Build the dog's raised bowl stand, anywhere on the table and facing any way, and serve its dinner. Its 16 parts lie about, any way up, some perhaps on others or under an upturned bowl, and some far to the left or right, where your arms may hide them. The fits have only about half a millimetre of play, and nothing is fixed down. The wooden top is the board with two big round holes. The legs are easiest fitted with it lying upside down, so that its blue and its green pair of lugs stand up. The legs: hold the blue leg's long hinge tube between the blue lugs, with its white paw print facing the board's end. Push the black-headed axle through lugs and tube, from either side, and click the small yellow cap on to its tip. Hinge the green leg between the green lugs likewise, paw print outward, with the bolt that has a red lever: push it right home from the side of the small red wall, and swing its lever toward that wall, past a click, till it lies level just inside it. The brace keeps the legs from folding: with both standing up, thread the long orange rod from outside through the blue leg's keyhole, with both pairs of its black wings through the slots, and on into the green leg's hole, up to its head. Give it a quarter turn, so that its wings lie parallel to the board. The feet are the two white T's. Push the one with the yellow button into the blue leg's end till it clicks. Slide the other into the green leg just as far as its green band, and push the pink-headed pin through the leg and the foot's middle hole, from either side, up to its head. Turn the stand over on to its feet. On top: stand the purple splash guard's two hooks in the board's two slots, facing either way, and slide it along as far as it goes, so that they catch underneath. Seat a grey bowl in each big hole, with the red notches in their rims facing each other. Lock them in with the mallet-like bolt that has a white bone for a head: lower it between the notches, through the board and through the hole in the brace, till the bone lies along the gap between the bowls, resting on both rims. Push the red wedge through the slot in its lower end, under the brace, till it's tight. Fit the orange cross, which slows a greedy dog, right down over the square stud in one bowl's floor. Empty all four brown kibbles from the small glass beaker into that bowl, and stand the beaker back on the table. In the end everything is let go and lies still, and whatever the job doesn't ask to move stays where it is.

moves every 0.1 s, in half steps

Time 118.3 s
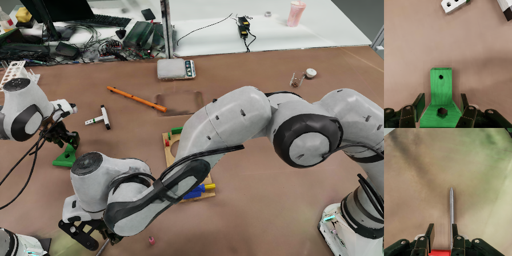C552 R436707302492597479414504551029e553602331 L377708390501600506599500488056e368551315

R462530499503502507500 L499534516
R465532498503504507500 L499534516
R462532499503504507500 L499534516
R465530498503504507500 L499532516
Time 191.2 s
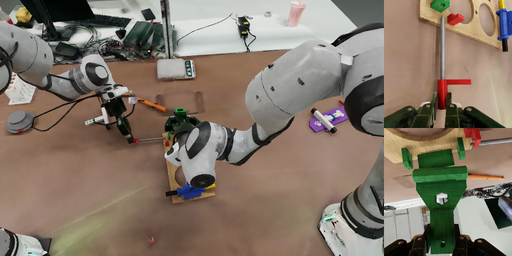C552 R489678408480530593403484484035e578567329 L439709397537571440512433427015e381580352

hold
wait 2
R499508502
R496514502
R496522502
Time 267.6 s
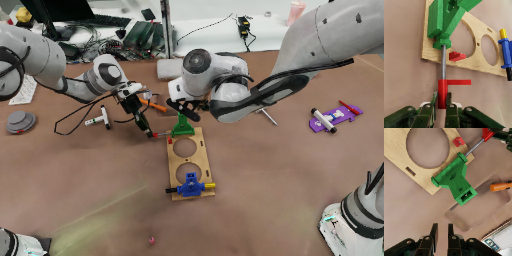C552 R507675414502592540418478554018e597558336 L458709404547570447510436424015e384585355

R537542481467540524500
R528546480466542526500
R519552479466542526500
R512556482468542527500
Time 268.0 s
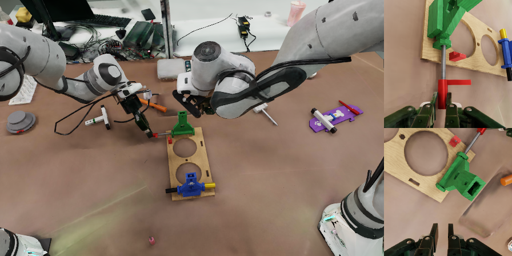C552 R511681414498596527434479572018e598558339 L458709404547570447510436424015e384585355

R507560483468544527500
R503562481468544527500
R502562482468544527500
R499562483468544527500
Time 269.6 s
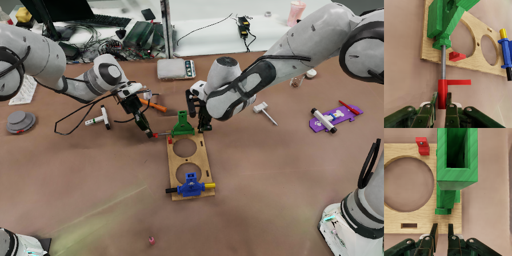C552 R510709411477597498486499599018e594570357 L458709404547570447509436424015e384585355

R473510494494508508500
R476506493494506508500
R480502494494506508500
R483498493496506507500
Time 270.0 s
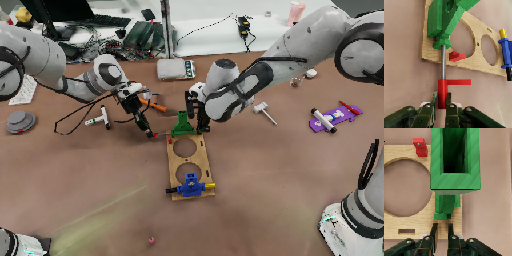C552 R509711411477597498487499599018e593571358 L458709404547570447509436424015e384585355

R484494495496504507500
R486492496496504507500
R487492494496504507500
R489494495497504505500
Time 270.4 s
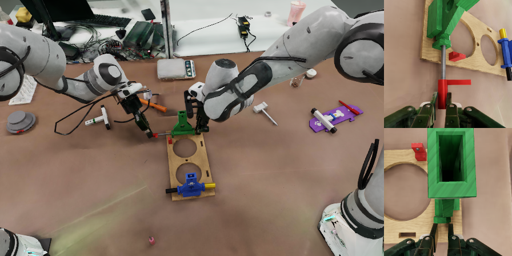C552 R507711411475597497488500599018e593571358 L458709404547570446509436424015e384585355

R495496497
hold
hold
hold
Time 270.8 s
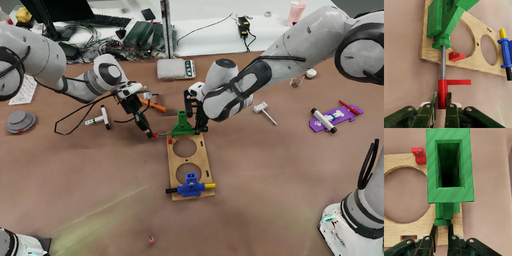C552 R506710411474596497490501600018e593571358 L458709404547570446509436424015e384585355

hold
hold
hold
hold
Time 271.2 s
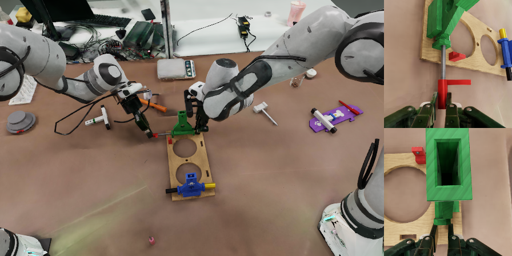C552 R507710411474596497489501599018e593571358 L458709404547570446509436424015e384585355

hold
L506500502
L512500503
L514500504
L518500505
L523500508
L522500510
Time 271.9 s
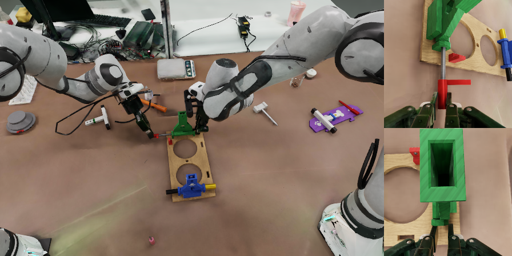C552 R507710411474596497489501599018e593571358 L460708403547570446509436424015e384585355

L526500512
L529500514
L528500516
L528502519
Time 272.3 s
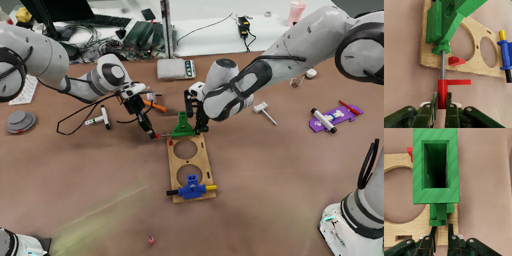C552 R507710411474596496489501599018e593571358 L461708402546570446509435424015e385585355

L530502520
L529504522
L532506521
L533506522
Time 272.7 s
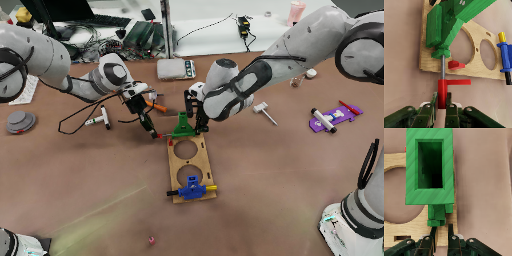C552 R507710410474596496489501599018e593571358 L464707402546570446509436424015e386586354

L531508523
L532508524
L532508524
L531508523
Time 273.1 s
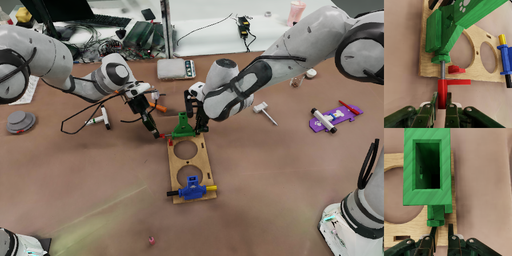C552 R507710410474596496489501599018e593571358 L466707402546570446509436424015e387586355

L532508524
L534506525
L532506524
L535506523
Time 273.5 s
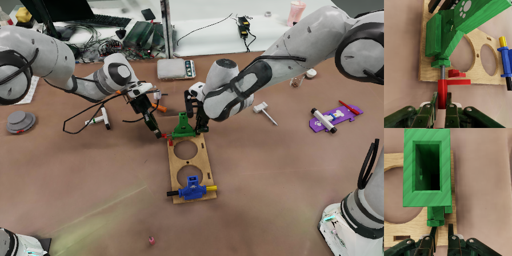C552 R507710410474596496489501599018e593571358 L468707403546570446509436424015e388587355

L537506524
L535506523
L537504524
R496496502 L539504524
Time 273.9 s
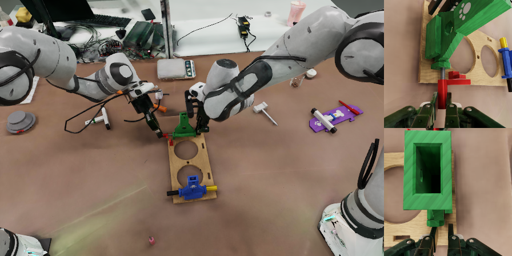C552 R507711411474597496489501599018e593571358 L469708403545571446509436424015e388588355

R494496501 L542502523501496496490
R494496501 L547502524499494494490
R493496500 L547502524499494494490
R493496500 L545502523499494494490
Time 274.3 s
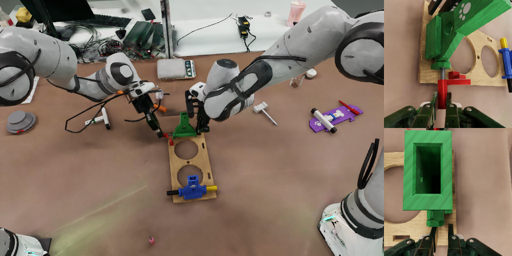C552 R508711411474597496489501599018e593571358 L469708403545571446509436424015e388588355

R491496499 L545502523499494494490
R491496499 L543502521499494494490
R491496499 L543502521499494494490
R491494499 L543502521499494494490
R491494499 L543500521499494494490
R491494499 L543500521499494494490
R491494499 L537500517501496496490
R491494499 L530500513
R491494499 L524502511499496497490
R491494499 L519502508501498498490
R491494499 L517502507
R491494499 L512502503
R491494499 L507502500500500500490
R491494499 L506502499
R491496499 L509502501
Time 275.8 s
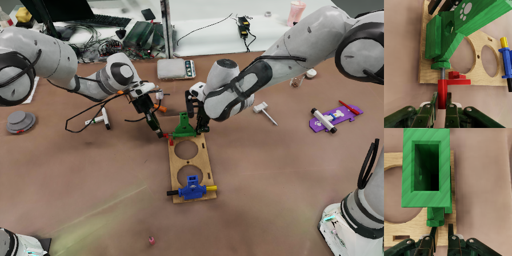C552 R508711411474597496489501599018e593571358 L469708403545571445508436424015e388588355

R493496500 L513500502
R493496500 L515500503
R494496501 L517500504
R494496501 L517500504
R494496501 L517500504
R496498499 L518500505
R496498499 L518500505
R496498499 L518500505
R496498499 L518500505
R496498499 L518500505
R496498499 L518500505
R496498499 L515500503498494499490
R496498499 L513500499497492501490
R496498499 L513500499497492501490
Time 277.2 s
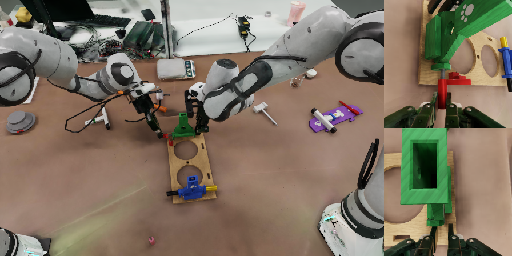C552 R507710411474596497489500599018e593571358 L469708403544571445509436424015e388588355

L512500501498490499490
L509500504499492497490
R503502502 L509500504499492497490
R505502503 L510498507501494498490
R505502503 L509498508501498498490
R505502503 L509498508
R505502503 L509498508
R505502503 L509498508
R505502503 L507498507
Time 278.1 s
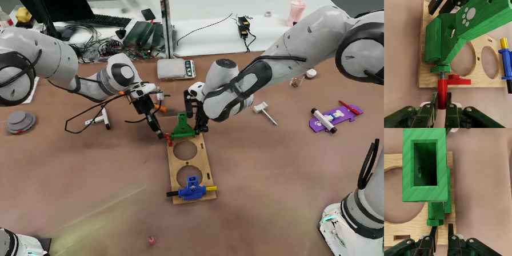C552 R506710410474596497489500599018e593571358 L470708402544571445510435425015e389588355

R503502502 L507498507
R503502502 L506498506
L506498506
L504498505
L504498505
L508498506
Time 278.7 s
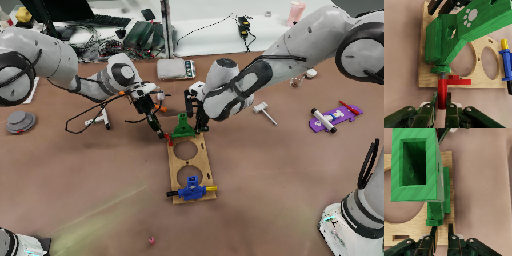C552 R507710411474596497489500599018e593571358 L470708402544571445510435424015e389588355

L513498506497500501490
L517500504
L521500504496500499490
R497502498 L522502503
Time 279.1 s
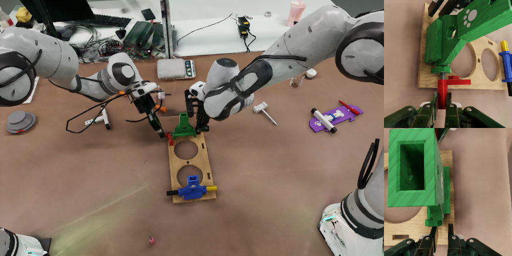C552 R508710411474597496489501599018e593571358 L471707403545571445511435425015e389589355

R495500497 L525502502
R493500496 L531502501
R493500496 L535500502
R491500496 L532500502
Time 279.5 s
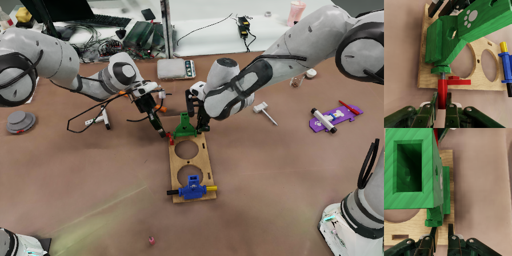C552 R508710411475597496490501599018e593571358 L472707403545570445510435425015e389590356

R489498495 L529502500
R486498493 L527502499
R484498495 L526502498
R484498495 L526502498
R484498495 L526502498
R483498493 L526502498
R483498493 L524502497
R483498493501498503506 L518504498
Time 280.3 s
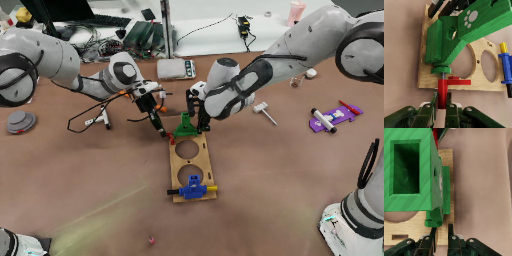C552 R509710411475597496490502599018e594571358 L473707404545570445511435425015e389590356

R483498493501498503506 L513506499
R483498493501498503506 L508508498498500499490
R484498492 L502510501
R484498492 L496510502
R484498492 L491512503502500501490
R484498492 L491512503
R484498492 L492512502
R484498492 L492512502
R484498492 L492512502
R484498492 L492512502
R484498492 L492512502
R484498492 L492512502
R484498492 L492512502
R484498492 L501512503
R484498492 L507512504500500500490
R484498492 L514512504
R484498492 L520512506498502499490
R484498492 L520512506
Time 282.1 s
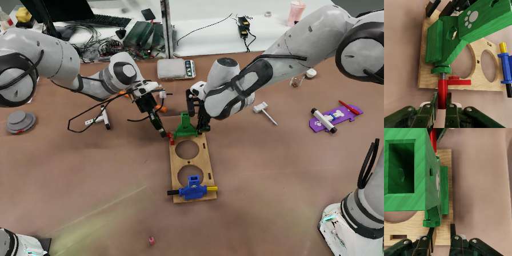C552 R509710412475597496490502599024e594571358 L473707403545570445510434425015e389590356

R484498492 L527512506
R484498492 L532510507499500497490
R481498492 L532510507
R481498492 L536508507
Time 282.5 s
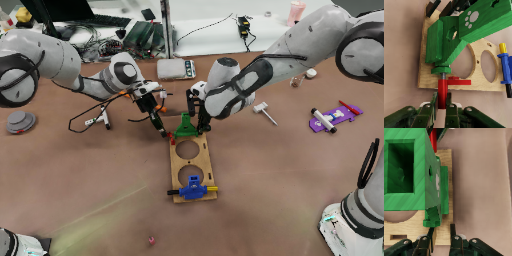C552 R509711412475597496490502599024e594571358 L473707404545569444510434426015e389591356

R479496491 L542506509
R479496491 L543506507
R479496491 L542506506
R477496492502496504500 L540506505
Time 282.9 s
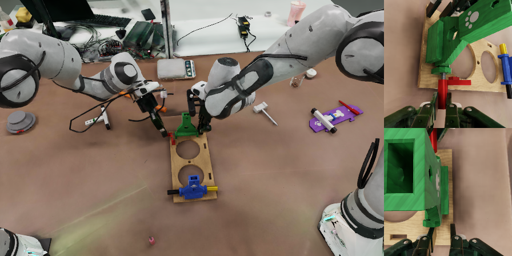C552 R510711412476597495490502600024e594571358 L474708404546569444510434426015e390591357

R475496491504496505500 L538506504
R475496491504496505500 L538504504
R475496491504496505500 L538504504
R475496491504496505500 L538504504
R475496491504496505500 L538504504
R475496491504496505500 L538504504
R475496491504496505500 L532506502
R475494491504496505500 L527506503
R475494491504496505500 L521506502
R475494491504496505500 L515508503
R475496491504496505500 L509508501
R475494491504496505500 L504508501
R475494491504496505500 L497510501
R475496491504496505500 L493510500
R475496491504496505500 L493510500
R475496491504496505500 L493510500
R477496492502496504500 L494510498
R477496492502496504500 L496508499
R477496492502496504500 L496508499
R478496493502496504500 L496508499
R478496493502496504500 L496508499
R478496493502496504500 L496508499
R478496493502496504500 L503508499
R478496493502496504500 L512508501
R478496493502496504500 L518508502501502498490
R478496493502496504500 L525508502
R478496493502496504500 L531506504
R478496493502496504500 L536506504502502497490
R478496493502496504500 L541506503
R477496492502496504500 L547504505
R477496492502496504500 L552504505
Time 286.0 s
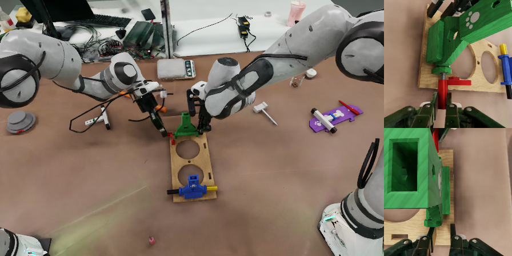C552 R510711412476597495490503600024e594571359 L474708404546569444510434426015e389592357

R477496492504496505500 L556502506503500495490
R475496491504496505500 L554502505
R472494491504496505500 L553502504
R472494491504496505500 L550502504
R472494491504496505500 L550502504
R472494491504496505500 L550502504
R472494491504496505500 L550502504
R472494491504496505500 L550502504
R472494491504496505500 L550502504
R472494491504496505500 L544502503
R472494491504496505500 L539502502
R472494491504496505500 L532502502
R472494491504496505500 L528502502501500498490
R472494491504496505500 L521502502
R472494491504496505500 L516502501
R472494491504496505500 L509500501
R472494491504496505500 L504500501
R472494491504496505500 L497500501
R472494491504496505500 L493500500
R472494491504496505500 L493500500
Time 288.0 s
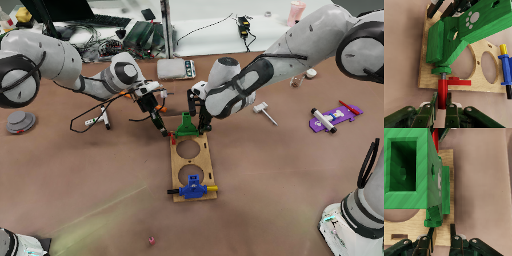C552 R510711412476597495491503600024e594571359 L474708405546569444509434426015e389592357

R472494491504496505500 L493500500
R473496490504496505500 L496500499
R473496490504496505500 L496502499
R475496491504496505500 L496502499
R475496491504496505500 L496502499
R475496491504496505500 L496502499
R475496491504496505500 L496502499
R475496491504496505500 L503502499
R475496491504496505500 L510502499
R475496491504496505500 L518502502
R475496491504496505500 L525502502503502499490
R475496491504496505500 L531500504
R475496491504496505500 L538500504
R475496491504496505500 L543500504504502498490
R475496491504496505500 L549498506
R473496490504496505500 L550498504
R473496490504496505500 L554498505502500497490
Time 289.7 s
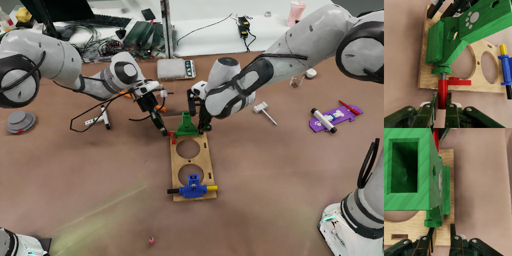C552 R510711412476597495491503600024e594571359 L474708405546569444509434425015e389592357

R473496490504496505500 L559498505
R472494488504496505500 L560498504
R472494488504496505500 L558498503
R469494489504496505500 L557500501
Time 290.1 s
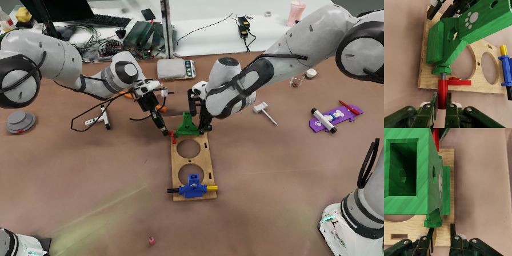C552 R511711412476597495491503600024e594571359 L475707405546569445509434425015e390593357

R467492488504496505500 L554500502
R467492488504496505500 L554500502
R467492488504496505500 L554500502
R467492488504496505500 L554500502
R467492488504496505500 L555500500
R467492488504496505500 L555500500
R467492488504496505500 L548500500
R467492488504496505500 L543502500
R467492488504496505500 L538502501
R467492488504496505500 L533504500
R467492488504496505500 L529504500
R467492488504496505500 L523506501
R467492488504496505500 L519506500
R467492488504496505500 L513508502
R467492488504496505500 L507508500
R467492488504496505500 L503510499
R467492488504496505500 L497510501500500500490
R467492488504496505500 L493512500
R467492488504496505500 L494512501
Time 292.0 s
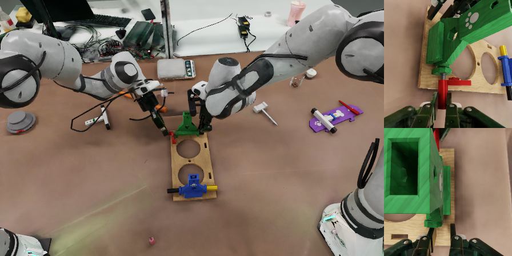C552 R511711412476597495491503600024e594571359 L474707405546569444509434425015e389593357

R469492489504496505500 L494512501
R471492490504496505500 L497512501
R472494491504496505500 L497512501
R472494491504496505500 L497512501
R472494491504496505500 L497512501
R472494491504496505500 L497512501
R472494491504496505500 L497512501
R472494491504496505500 L504512501
R472494491504496505500 L513510502
R472494491504496505500 L519510503
R472494491504496505500 L527510503
R472494491504496505500 L534510503
R472494491504496505500 L540510505503500499490
R472494491504496505500 L540510505
R472494491504496505500 L544508505
R472494491504496505500 L552508505502500497490
R472494491504496505500 L552508505
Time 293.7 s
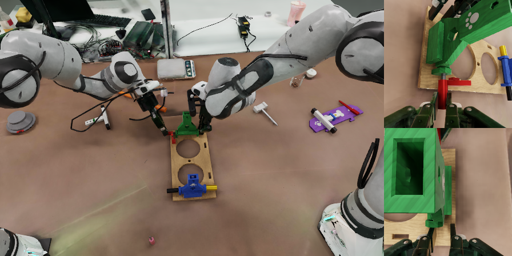C552 R511711412476597495491503600024e594571359 L474708406546569444509434426015e389593358

R471492490504496505500 L556506506
R469492489504496505500 L562504505
R469492489504496505500 L563504506
R469492489504496505500 L562504505
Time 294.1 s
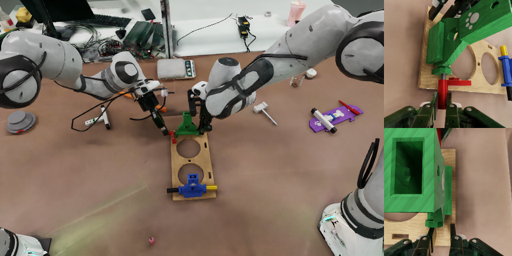C552 R511711412476597495491503600024e594571359 L475708406546569444509434425015e389593358

R467492488504496505500 L562504505
R466492490504496505500 L561502502
R466492490504496505500 L561502502
R466492490504496505500 L561502502
R466492490504496505500 L561502502
R466492490504496505500 L559502501
R464492488504496505500 L559502501
R464492488504496505500 L554502502
R464492488504496505500 L548502500
R464492488504496505500 L542502502
R464492488504496505500 L538502501
R464492488504496505500 L531502501
R464492488504496505500 L526502500
R464492488504496505500 L521502502
R464492488504496505500 L514500500
R464492488504496505500 L509500501501500498490
R464492488504496505500 L504500501
R464492488504496505500 L497500501
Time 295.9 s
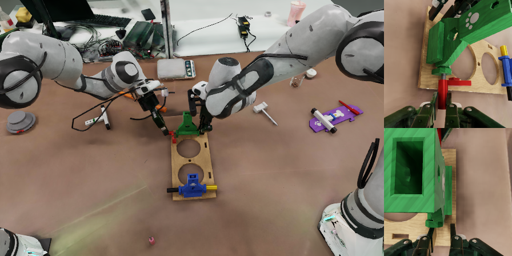C552 R511711412476597495491503600024e594571359 L475708406546569444509434425015e389594358

R466492490504496505500 L493500500
R466492490504496505500 L493500500
R477496492504496505500 L491502499
R486500496 L494502498
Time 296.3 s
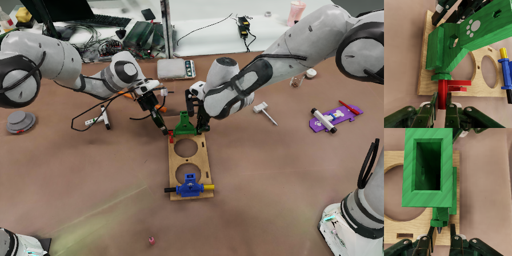C552 R508710411475597495489502599024e594571358 L474708407547569444509434425015e389594358

R488500497 L497502498
R491502496 L498502496
R491502496 L498502496
R491502496 L498502496
R491502496 L498502496
R491502496 L504502498
R491502496 L511502498
R491502496 L518502498
R491502496 L524504499
R491502496 L532502499
R491502496 L538502501
R491502496 L545500501
R489502498 L549500501504500498490
R488500497 L549500501
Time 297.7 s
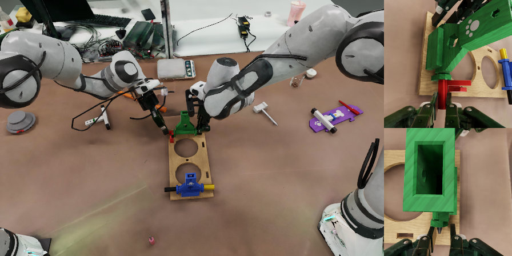C552 R509710411475597495490502599024e594571358 L475707407547569445509434425015e389594358

R486500496 L555502500
R486500496 L559500501
R486500496 L561500502
R485500497 L559500501
R483498496 L558500500
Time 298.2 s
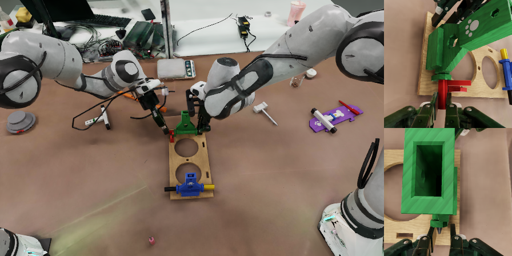C552 R509710411475597495490502599024e594571358 L475707407546570445509435425015e389594358

R482498495 L558502500
R482498495 L556502499
R482498495 L556502499
R482498495 L556502499
R482498495 L556502499
R482498495 L556502499
R482498495 L550502500505498496490
R482498495 L543502500508500498490
R482498495 L538502501512500501490
R482498495 L532504502513500502490
R482498495 L531502501513500502490
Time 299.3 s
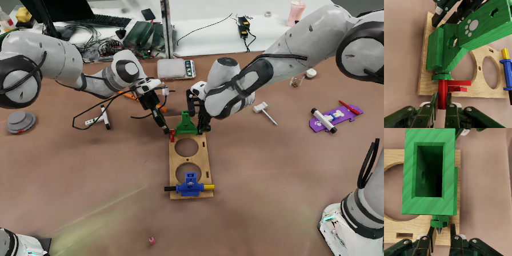C552 R509710411475597495490502599024e594571358 L476707408546570446509436424015e390593358

R480498494 L531502501528500502490
R480498494 L531504501539500502490
R478498493 L530502498551500503490
R477496492502496504500 L528498494555500503490
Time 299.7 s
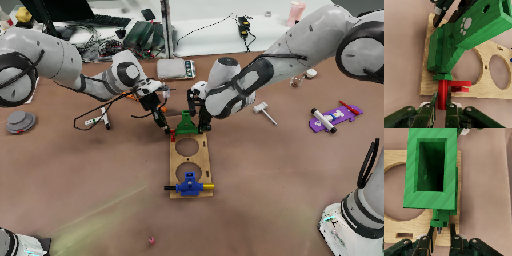C552 R510711412476597495491502600024e594571359 L476708409545576454508445417015e390589355

R473496490502496504500 L524496492557500504490
R473496490502496504500 L524494489557500504490
R473496490504496505500 L524494489555500503490
R473496490504496505500 L524494489555500503490
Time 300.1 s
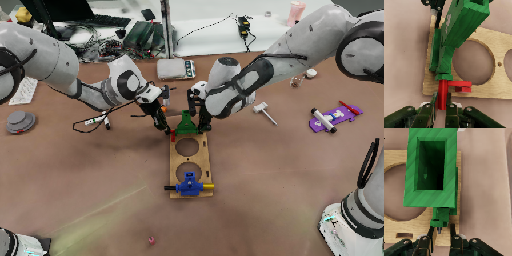C552 R510711412476597495491502600024e594571359 L476708409543588479509472404015e391578347

R472496488504496505500 L524492489554502502490
R472496488504496505500 L524492489554502502490
R472496488504496505500 L524490489548504500490
R472496488504496505500 L524490489540504500490
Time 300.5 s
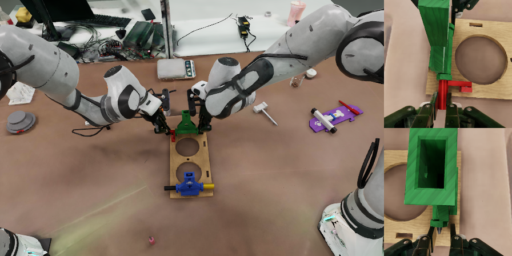C552 R510711412476597495491502600024e594571359 L476708409542591501510497401015e393573342

R472496488504496505500 L524490489532504499490
R472496488504496505500 L524490489524504499490
R472496488504496505500 L524490489517504499490
R473496490504496505500 L524490489510506499490
